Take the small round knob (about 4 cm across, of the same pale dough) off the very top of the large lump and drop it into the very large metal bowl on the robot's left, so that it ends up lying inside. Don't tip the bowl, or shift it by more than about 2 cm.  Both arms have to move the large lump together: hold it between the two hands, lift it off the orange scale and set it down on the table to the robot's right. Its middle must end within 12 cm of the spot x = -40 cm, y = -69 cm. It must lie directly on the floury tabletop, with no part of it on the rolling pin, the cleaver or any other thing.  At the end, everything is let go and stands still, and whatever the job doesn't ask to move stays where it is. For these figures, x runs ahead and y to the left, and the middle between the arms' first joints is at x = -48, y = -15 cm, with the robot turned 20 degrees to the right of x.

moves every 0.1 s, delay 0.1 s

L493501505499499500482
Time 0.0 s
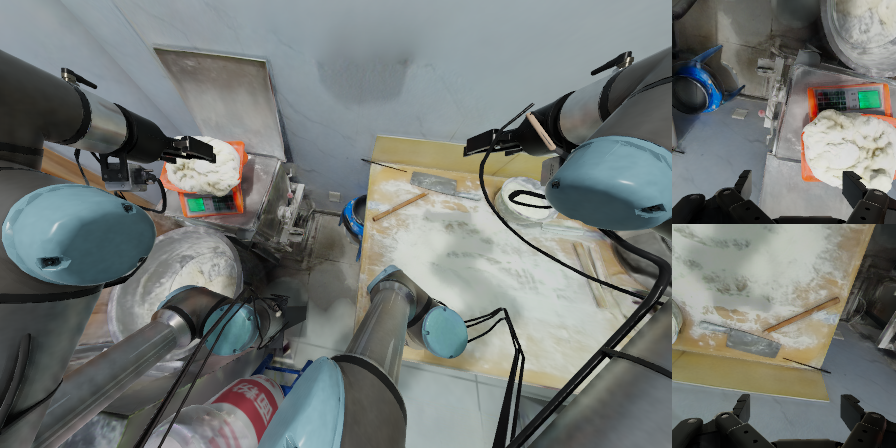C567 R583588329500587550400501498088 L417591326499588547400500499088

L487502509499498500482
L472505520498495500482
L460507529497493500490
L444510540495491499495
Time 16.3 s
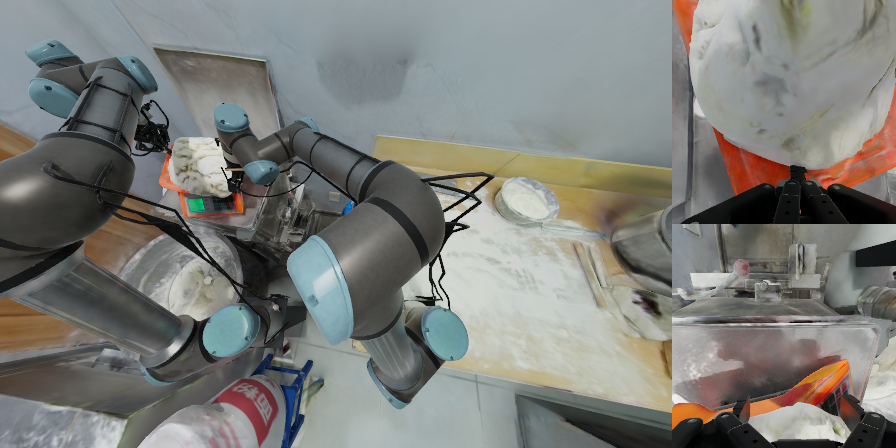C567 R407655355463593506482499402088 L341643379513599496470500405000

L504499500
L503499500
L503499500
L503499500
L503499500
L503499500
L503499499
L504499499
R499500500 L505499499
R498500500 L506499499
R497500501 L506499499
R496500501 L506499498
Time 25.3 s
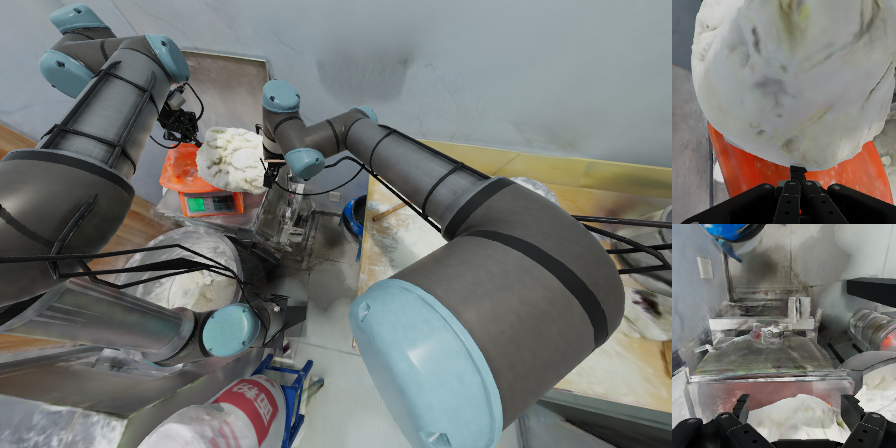C567 R444641350465593505481498402088 L381628374512599496470499404000

R520492500 L531498496499501497500
R520492499 L531498496
R520492499 L531498496
R519492499501499501500 L530498496
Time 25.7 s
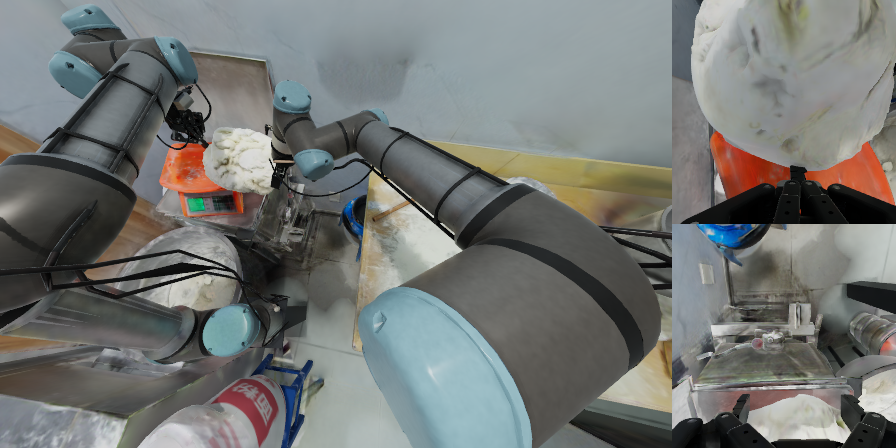C567 R450641349465593505481498402088 L386628373513599495470499405000

R519492499 L530498496
R519493499 L530499496500500497500
R519494498 L531499496
R520494498 L531499496500500497500
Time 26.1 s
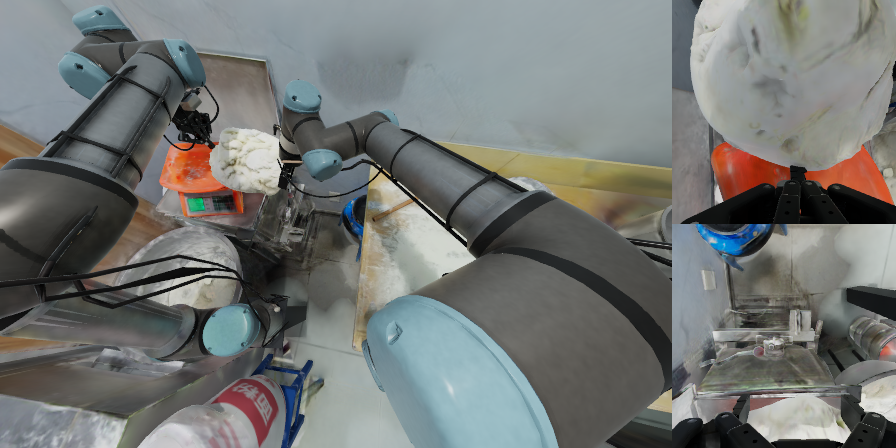C567 R455641349465594505481498402088 L392628373513599495470499405000

R520495497 L531499496500500497500
R520495497 L531499496500501497500
R520495497 L531499496500501497500
R519495497 L530499496500501497500
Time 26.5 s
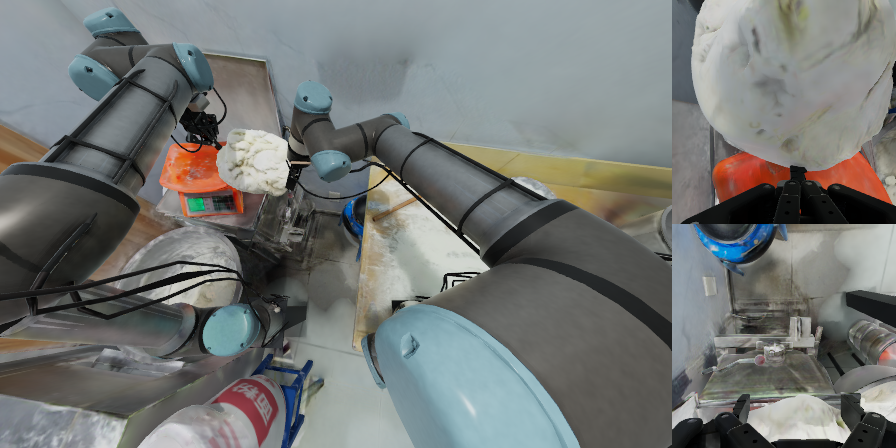C567 R461641348465594505481498402088 L398629372515599494470499405000

R519495497 L530500496
R519495497 L530500495
R519496497 L530500495500500497500
R519496497 L530500495
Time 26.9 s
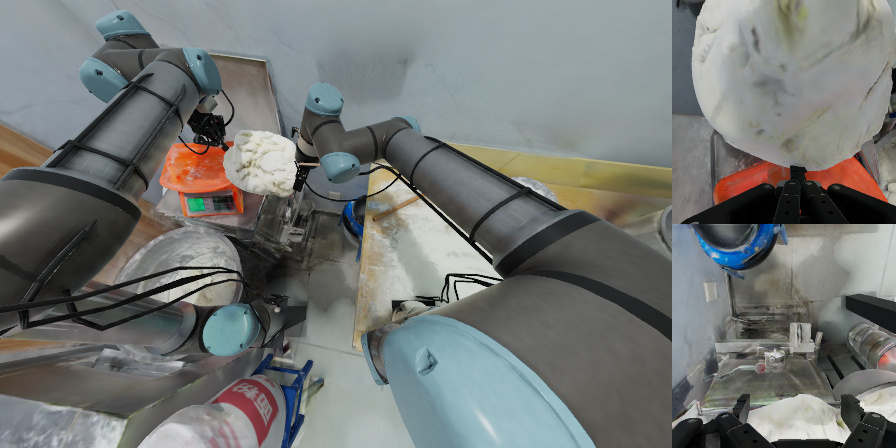C567 R467641348465594505481498402088 L404629371516599494470499405000

R519496497 L530500495499500497500
R519496497 L530501495499500497500
R519496497 L530501495499501497500
R519497497 L530501495
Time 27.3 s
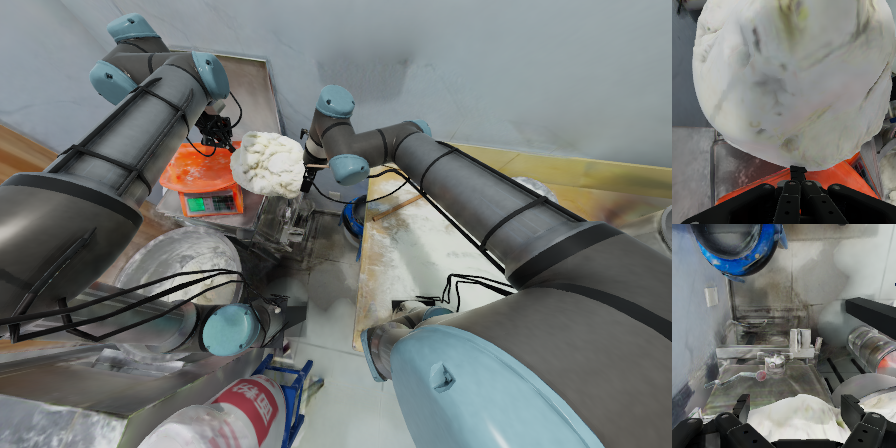C567 R473642347465594505481498402088 L409630370517598494470499405000

R519497497 L530501495
R519497497 L530501495
R519497497501500501500 L530501495500500497500
R519498497 L530501495500500497500
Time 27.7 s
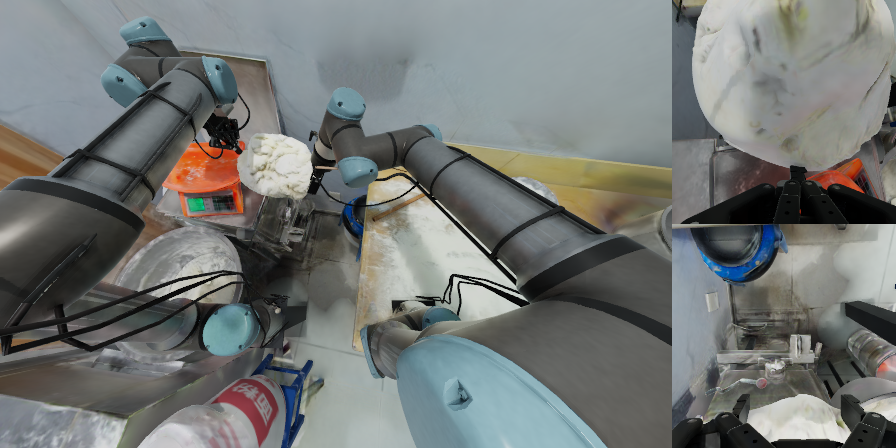C567 R478643346465594505481498402088 L415631369517598493470498405000

R519498497 L530501495500500497500
R519498497 L530501495500500497500
R519498497 L531501494500500497500
R519498497 L530501494500501497500
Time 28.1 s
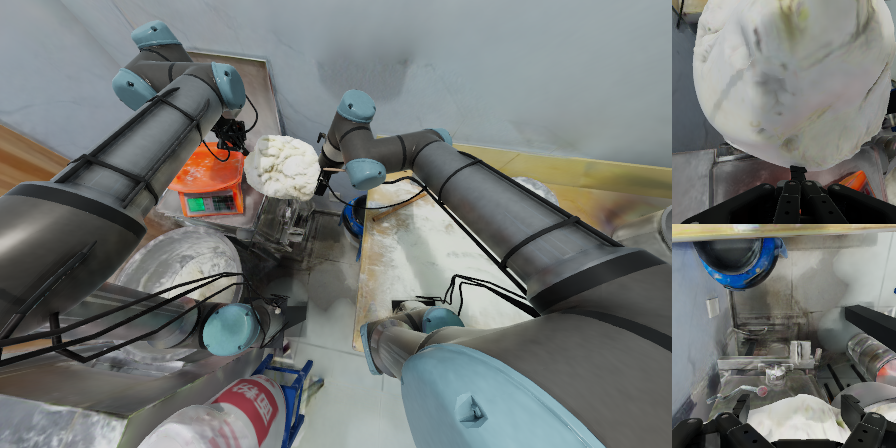C567 R484643345466594505481498402088 L420632369518598493470498405000

R518498497 L530501494500501497500
R518499496 L530501494500501497500
R518499496 L530501494500501497500
R519499496 L530502494500500497500
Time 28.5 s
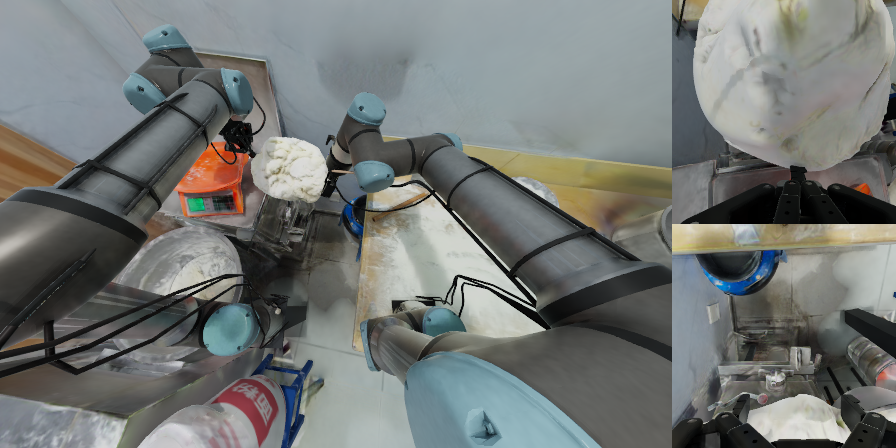C567 R489644344466594505481498402088 L426633367519598493470499405000

R519499496 L530502494500500497500
R519499496 L530502494500500497500
R519499497 L530502494500500497500
R518499497501499501500 L530502495500501497500
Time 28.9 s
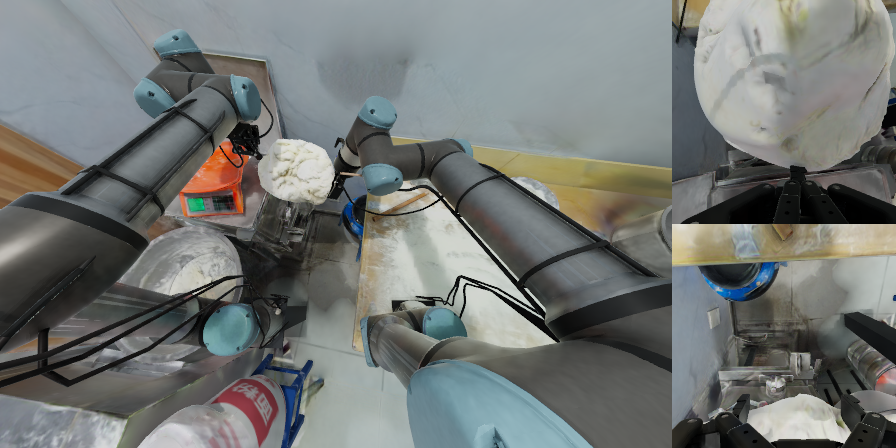C567 R495645343466594505481498402088 L432635366520598492470499405000

R518499497 L530502495500501497500
R518500496 L530502494500501497500
R519500496 L530502494500501496500
R519500496 L530502494500501496500
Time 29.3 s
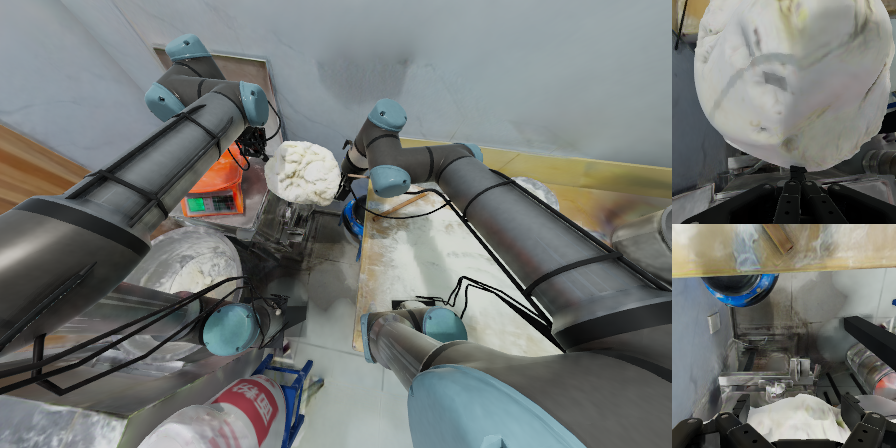C567 R500646342466594505481498402088 L437636365521597492470499405000

R519501496 L530502494500500496500
R519501496 L530502494500500497500
R519501496 L530502494500500497500
R518501496 L529501494
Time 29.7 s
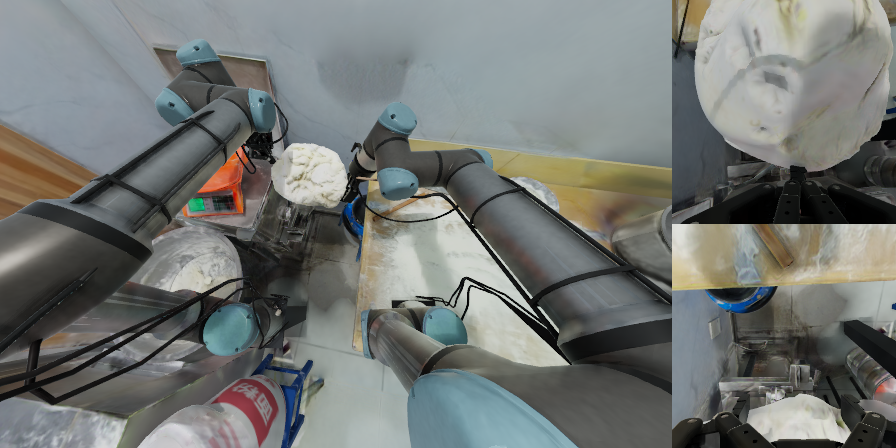C567 R506647341467594505481498402088 L443638364523597492470499405000

R518501496 L529501494500501497500
R518501496 L529502494500501497500
R518501496 L530502494500501497500
R518501496501500501500 L530502494500501497500
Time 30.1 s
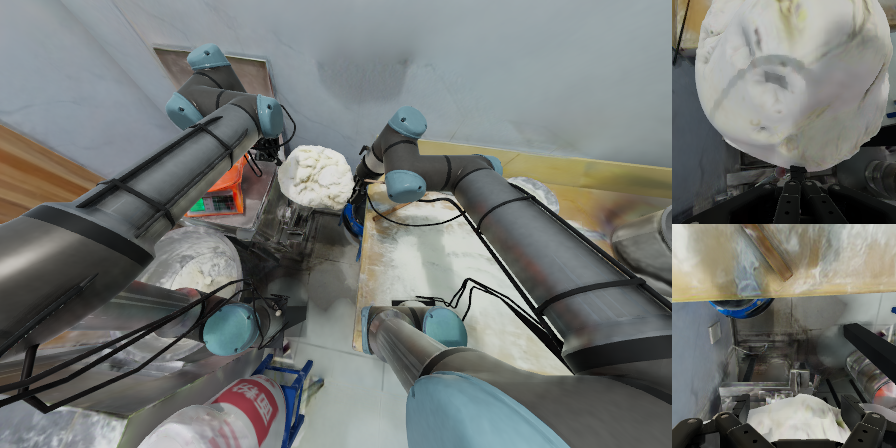C567 R512649339467594505481498402088 L448639363523597491470499405000

R518501496 L530502494500501497500
R518501496 L530502494500500497500
R518501496 L530502494499500497500
R518502496 L530502493499500496500
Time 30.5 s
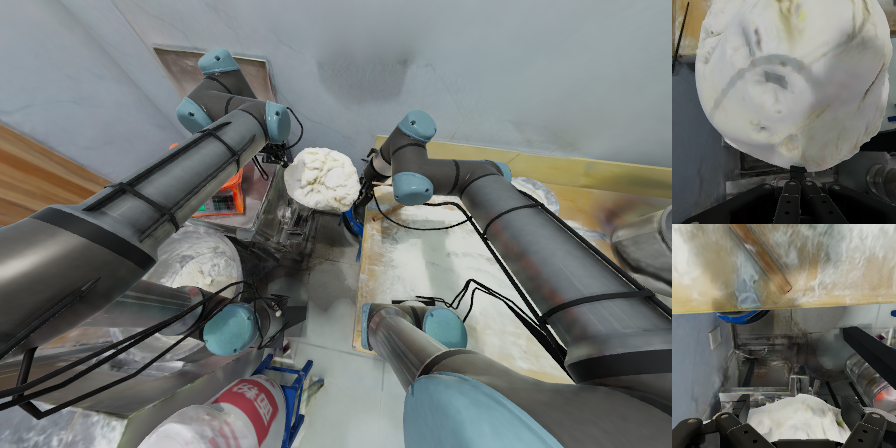C567 R517650338467594505481498402088 L454640362524597491470499405000

R519502496 L530502494499501496500
R519502496 L530503494500501496500
R519502496 L530503494500501497500
R519503495501500500500 L530504494500501497500
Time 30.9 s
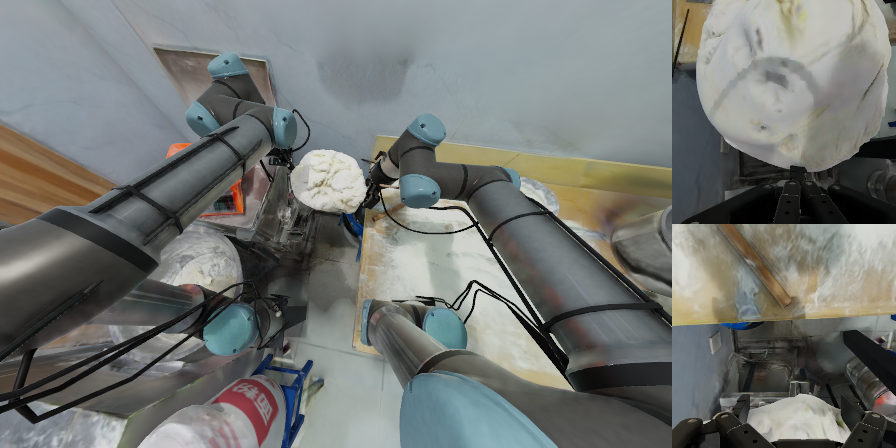C567 R522651337467594505481498402088 L459642361525596490470498405000

R518503495 L530504494500501497500
R518503495 L530504494500501497500
R519503495 L530504494500501497500
R518503495 L530503494499501497500
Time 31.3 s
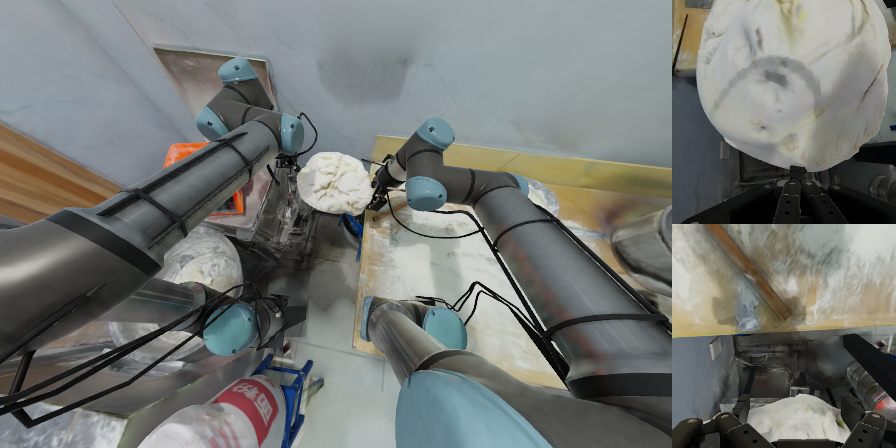C567 R528652336468594505481498402088 L465643360526596490470498405000

R518503495501501501500 L530503495499502497500
R518503495 L530503495499502497500
R518503494 L530504495500502496500
R518503494501501501500 L531504495500502496500
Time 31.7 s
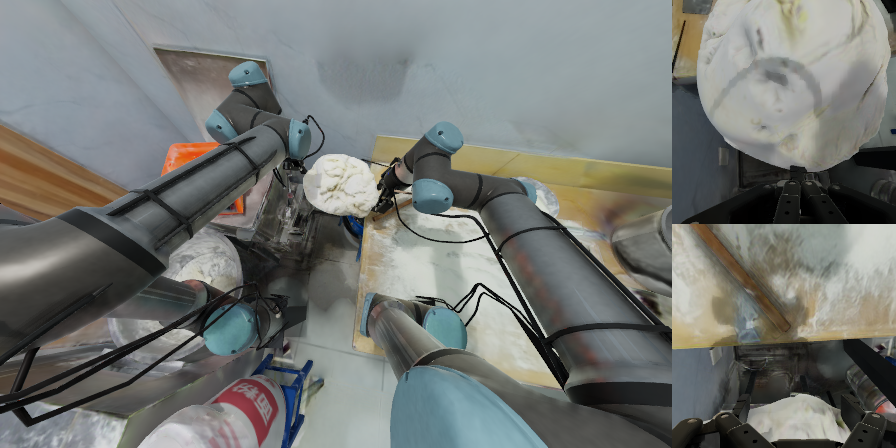C567 R533654334468595505480498402088 L470645359527596489469498405000

R518503494 L531504495500502496500
R518504494501502501500 L530504495500503497500
R518504494 L530504495499503497500
R517504494 L530503495499503497500
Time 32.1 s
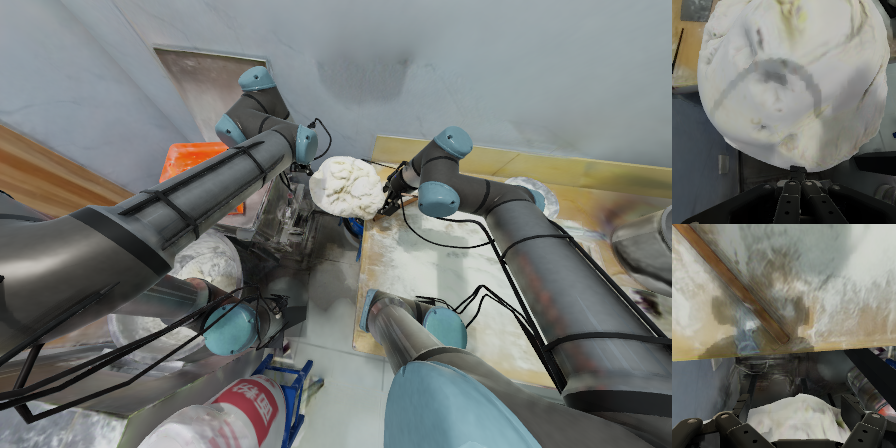C567 R538655333468595505479498402088 L476647358528595489468498405000

R517504494501502501500 L530503495499503497500
R517503494 L530503495499503497500
R517503493501502501500 L530503495500503497500
R517504493 L530503495500503497500
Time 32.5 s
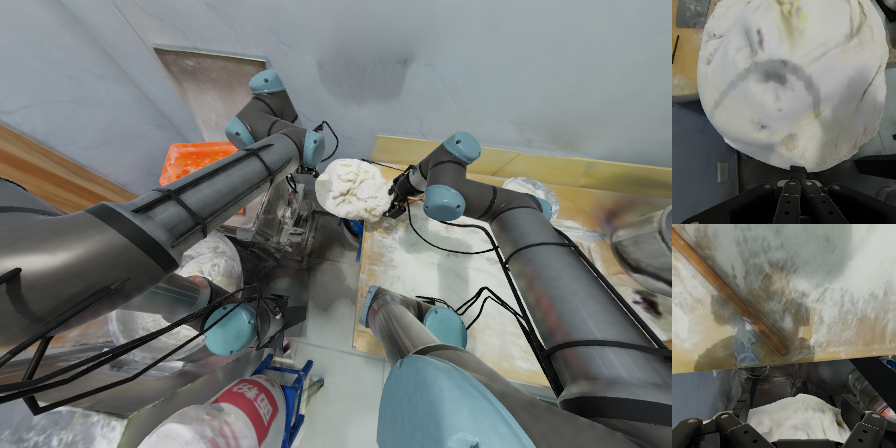C567 R543657331468595506477498403088 L481648357528595488466498406000

R517504493501502501500 L531504496500503496500
R517504493501502501500 L531504496500503496500
R517504493501503500500 L531504496499503496500
R517504493 L530503496499503497500
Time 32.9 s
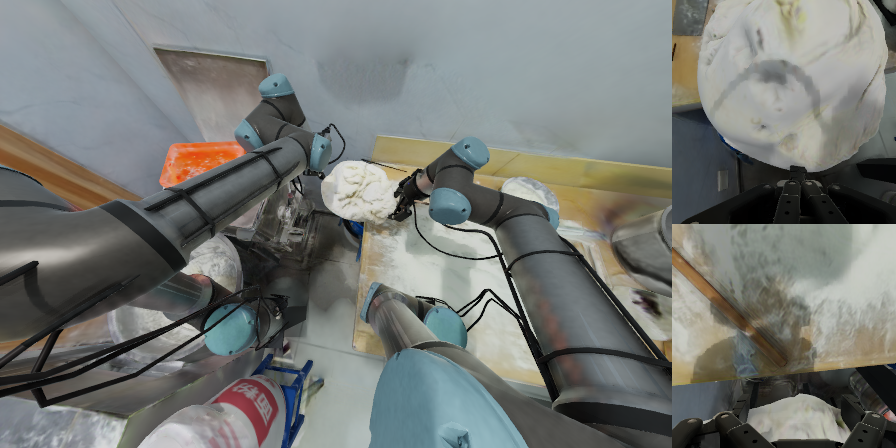C567 R548658329468595507475498403088 L487650357529595487464498407000

R516504493500503500500 L530503495499503497500
R516504493 L530503496499503497500
R516504493501503501500 L531502496500504497500
R517504493501503501500 L531502496500504497500
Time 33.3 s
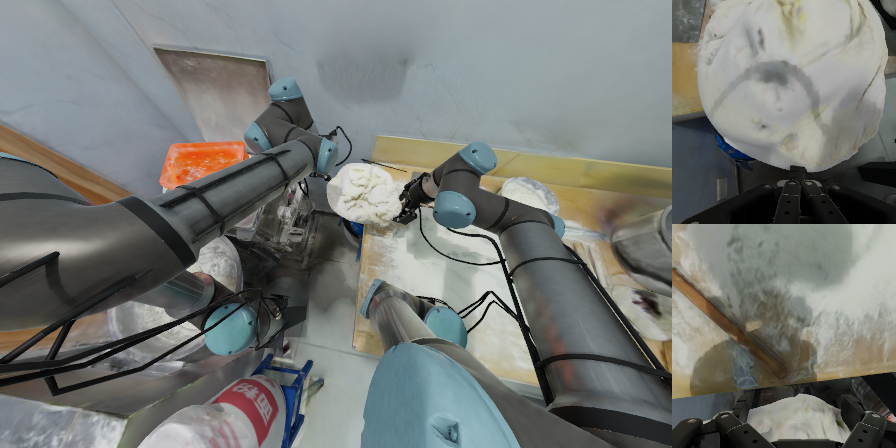C567 R553660327469595507473498404088 L492652356530594486463498407000

R517504492501503501500 L531502496500504496500
R517504492501503501500 L531502496500504496500
R516505492501503501500 L531502496499504496500
R516505493 L530502496499504497500
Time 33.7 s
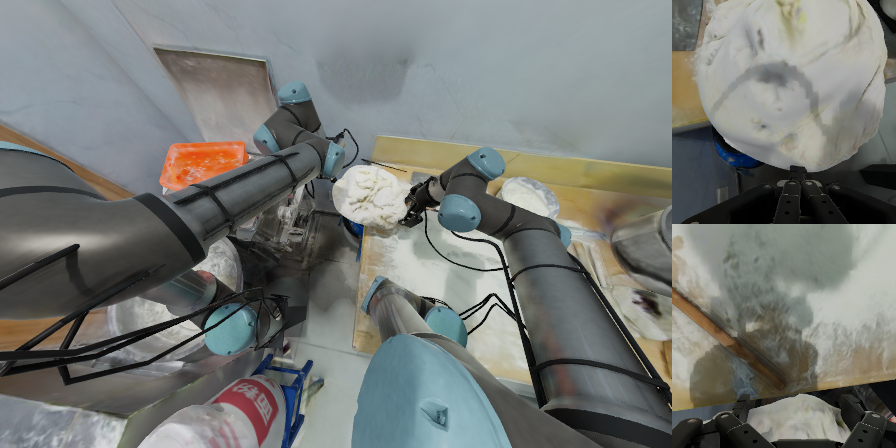C567 R558661325469595508470498404088 L498654355530594485460498408000

R515505493501503501500 L530502496499504497500
R515504493501503501500 L530502496499504497500
R515504492501503501500 L531502496500504497500
R516504492501503501500 L531502496500504497500
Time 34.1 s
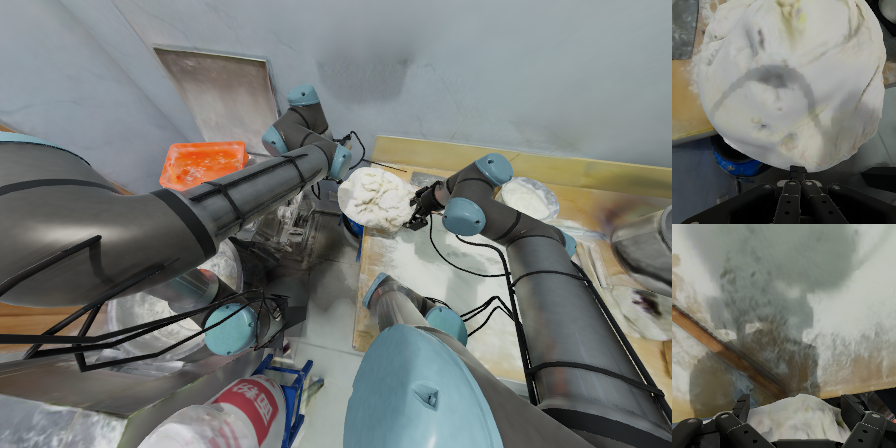C567 R563663323470595509468498405088 L503655355531594483458498409000

R516504492501503501500 L531502496500504497500
R516505492501503500500 L531502496499504496500
R516505492500503500500 L531502496499504496500
R515505492500503500500 L531501496499504496500
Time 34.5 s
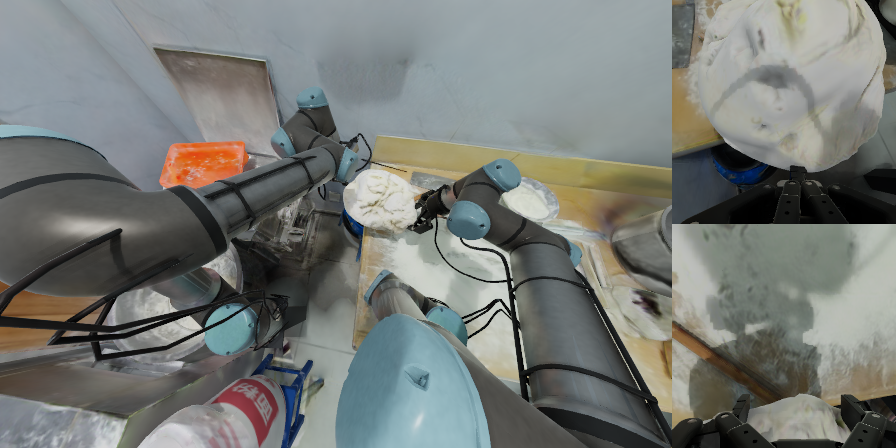C567 R567664321470595509465498406088 L508657354531593482455498411000

R515505492500504500500 L531501496499504497500
R515505492501504501500 L531501496500505497500
R515505492501504501500 L531501495500505497500
R515505492501504501500 L531501495500505497500
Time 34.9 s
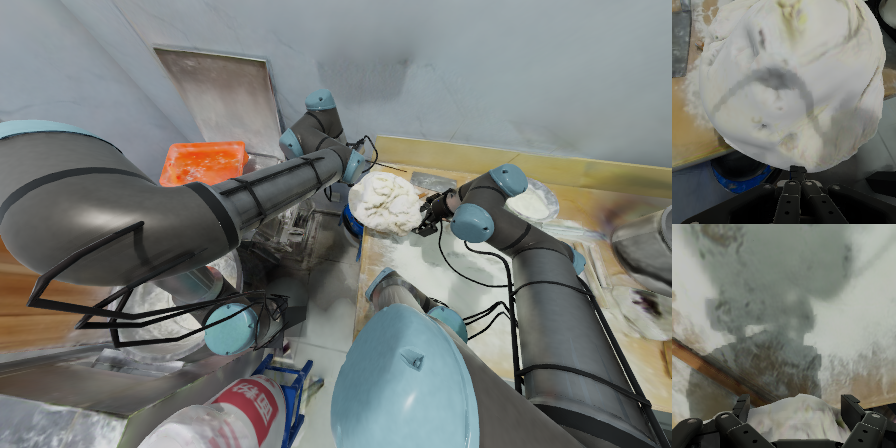C567 R572665319471595510463498407088 L514659354531593480453497412000

R515505492501503501500 L531501495499505496500
R515505492501503501500 L532501495499505496500
R515505492501503501500 L532501494499504496500
R514504492501503501500 L531501495499504497500
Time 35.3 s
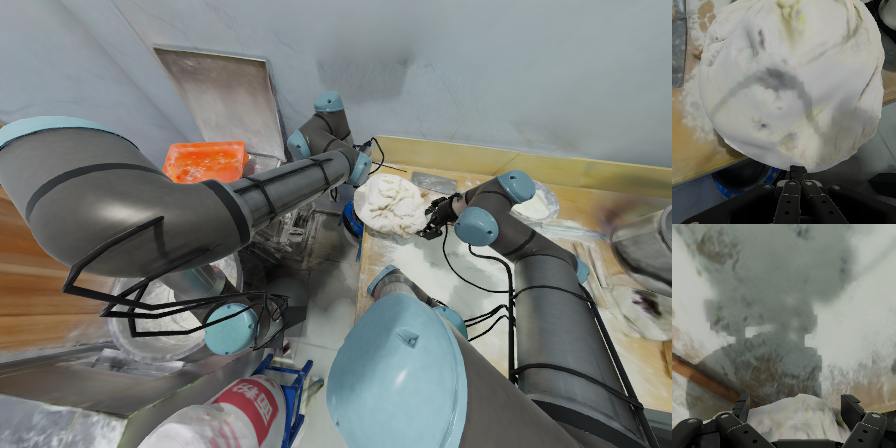C567 R576667317471595511460498408088 L519660354532593479450498414000

R514504492501504500500 L531501494499504497500
R514504492501504500500 L531501494499504497500
R514505492501504500500 L531501494499505497500
R515505492501504501500 L531501494499505497500
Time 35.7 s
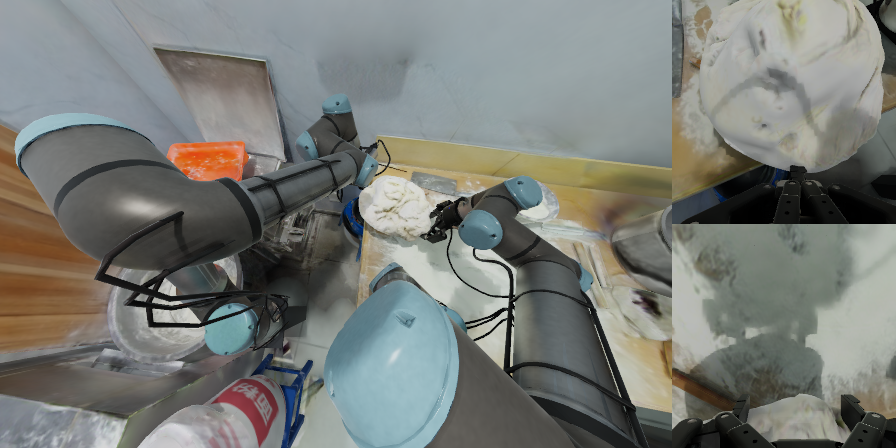C567 R580668314472595512457498410088 L525662353532592478447497415000

R515505492501503501500 L531501494499505497500
R515505491501503501500 L531501493499505496500
R515505491500503501500 L531502493499505496500
R514505492500503501500 L531501493499504496500
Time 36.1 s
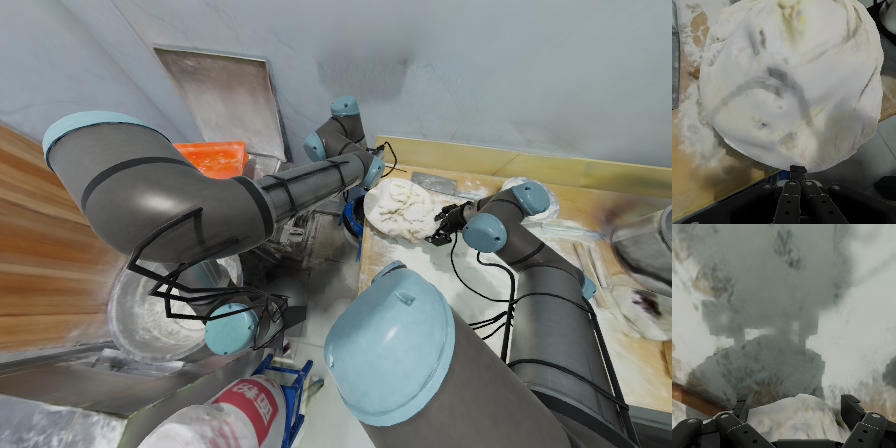C567 R585669312472595513454498411088 L530664352532592476445497417000

R514505492500504501500 L531501493499504497500
R513506492501504501500 L531501493500504497500
R514506491501504501500 L531501493500504498500
R514506491501504500500 L531501493500505498500
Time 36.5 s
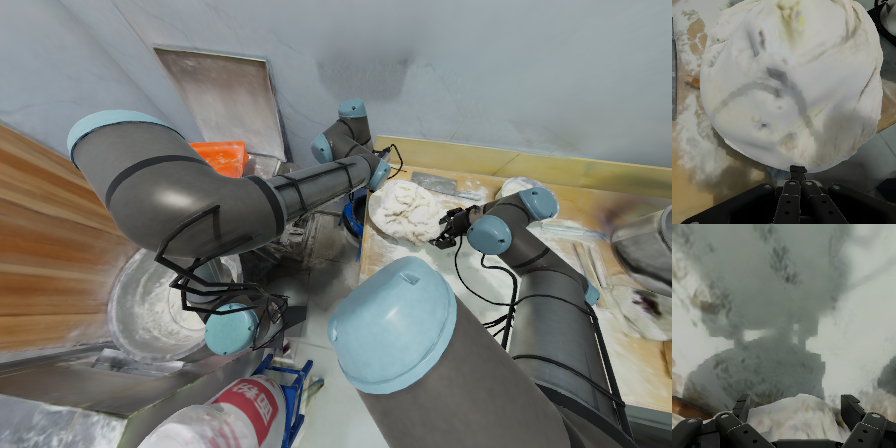C567 R589671310473595513451498413088 L536665352532591475442497418000

R514506491501503500500 L531501492500505498500
R514505492501503500500 L531501492500505498500
R514506492501503501500 L530501492499505498500
R514505492501503501500 L530501492499504498500
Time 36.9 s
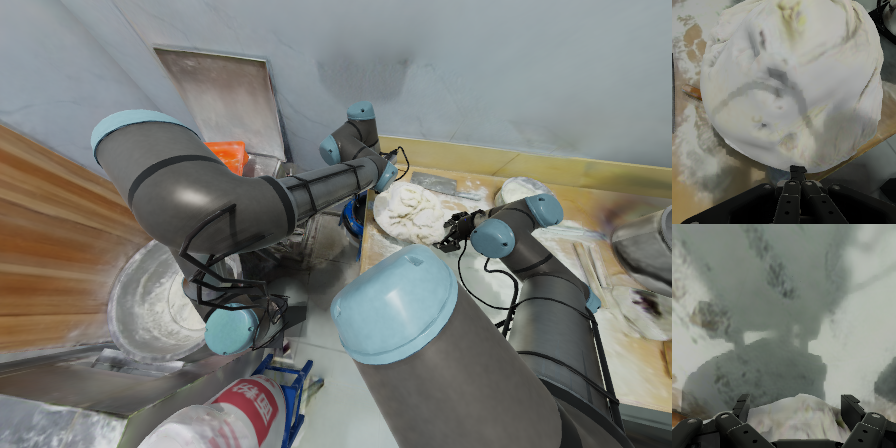C567 R593672307474595514449498414088 L542667351531591474440498420000

R514506492501503501500 L530501492499504498500
R514506491501503501500 L530501491499504498500
R514506491501503501500 L530501491499504498500
R514506491501503501500 L530501490500504498500
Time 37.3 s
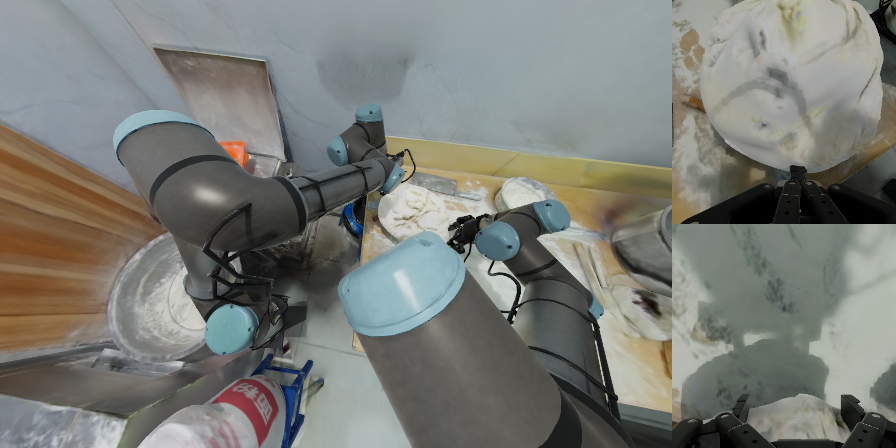C567 R597674305474595515446498416088 L547668350530591473437497422000

R514506491501503501500 L530501490500504498500
R514506491501503501500 L530501490500504498500
R514506491501503501500 L530501490500504498500
R513506491501503501500 L530500491500504498500
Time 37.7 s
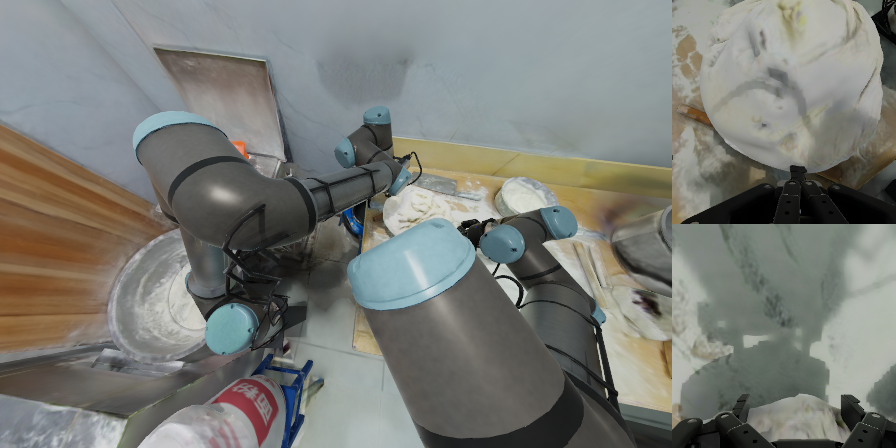C567 R601675302474595515444498417088 L552670348530591472435497424000

R513506491501503501500 L529500490500504498500
R513506491501503501500 L529500490500504498500
R514506490501503501500 L529501489499504498500
R514506490501503501500 L529501489499504498500
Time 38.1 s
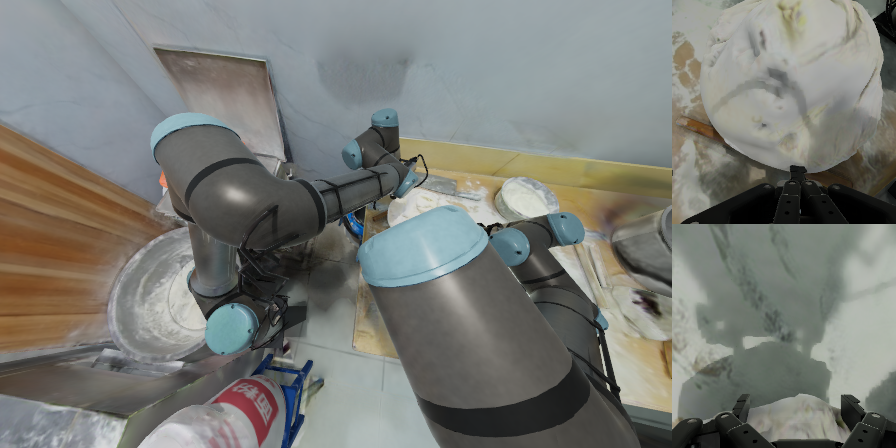C567 R606676300475595516442498419088 L558671347529591471433498425000

R514506490 L529501488499504498500
R514506490501503501500 L529501488499504498500
R514506490 L530501487499504498500
R514506490501503501500 L529500487500503498500
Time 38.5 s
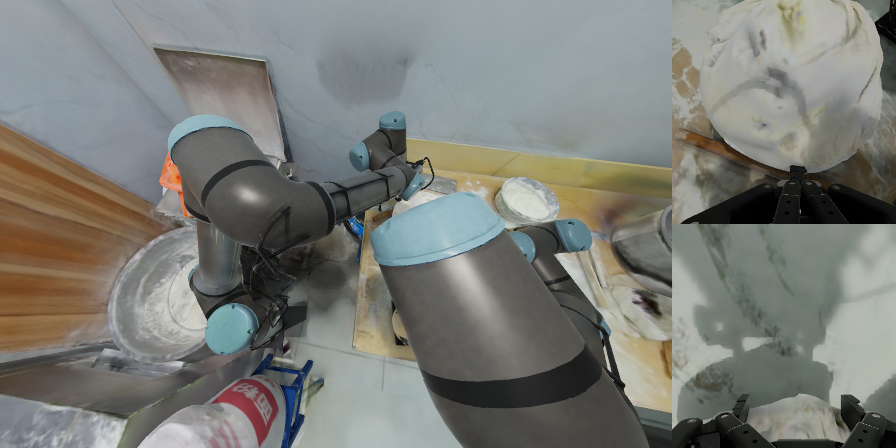C567 R610678297475595517440498420088 L563672346528591470431497427000

R514506490 L529500487500503498500
R514506490 L529500486500503498500
R514506490501502500500 L529500486500503498500
R514506490 L529500486500503498500
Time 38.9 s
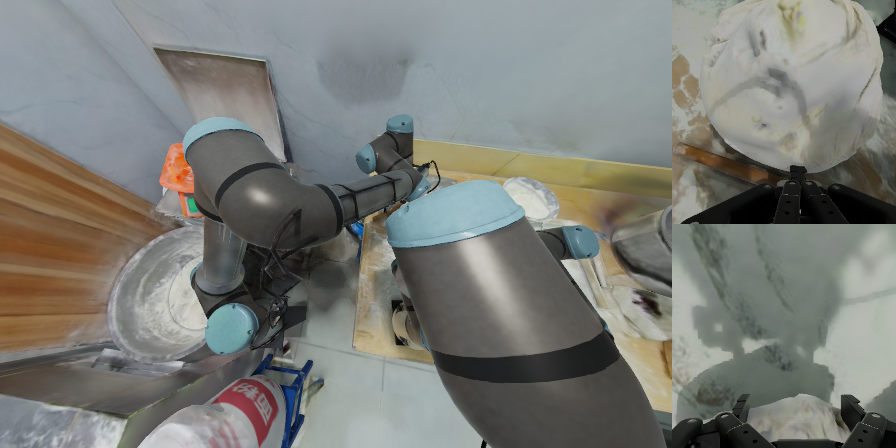C567 R614679294475595518438498421088 L568674344528591470430497429000

R514506489501502500500 L529500485500503498500
R514506489 L529501485499503498500
R514506489501502501500 L529501485499503498500
R513506490 L528500485499503498500
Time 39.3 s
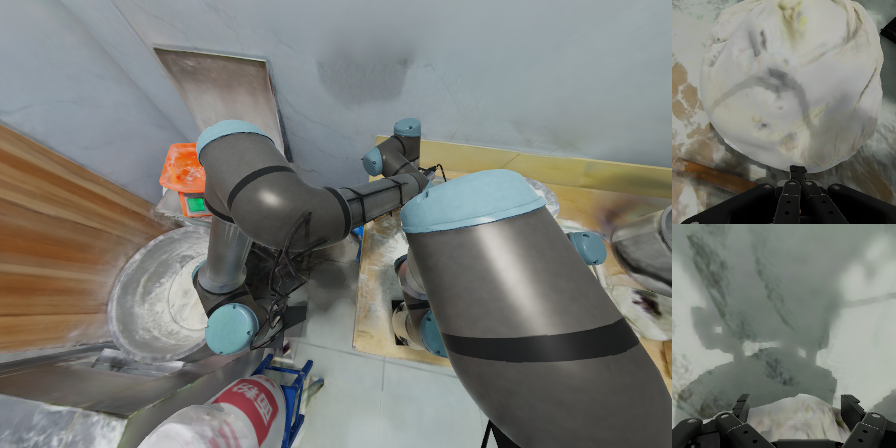C567 R618681291476595518437499422088 L573675341527591469429497430000

R514506490 L528500485499503498500
R515506490500502501500 L528500484499502498500
R515507490 L528501483500502498500
R515507490 L528501483
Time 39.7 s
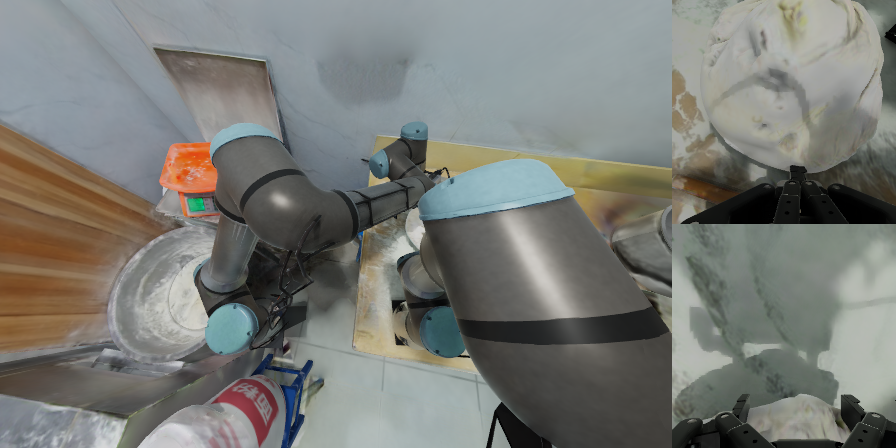C567 R622682288476595518436499423088 L578677339526591469428497431000

R516507490 L529501483500502498500
R515507490 L529501483500502498500
R515507490 L528501484499502498500
R514507491501501501500 L527501484499502498500
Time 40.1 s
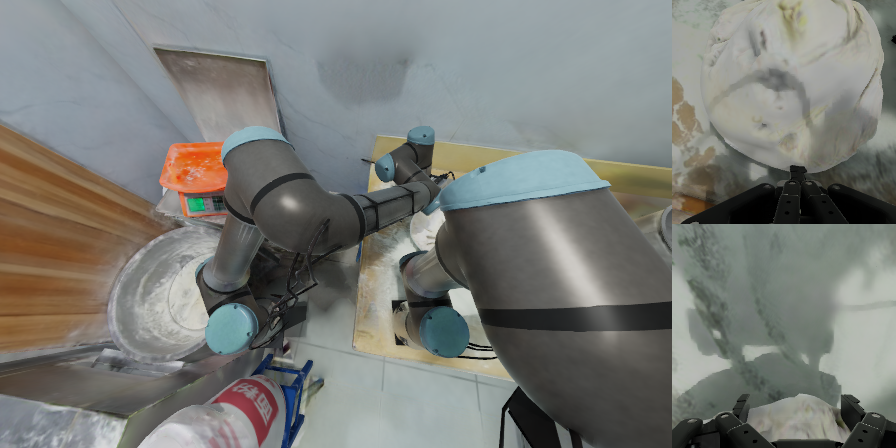C567 R627684285476596518435498424088 L583679337526591469427497431000

R510506493 L523500487499502498500
R508508495 L520501488500502498500
R507509497 L518503488
R506511498 L517504489
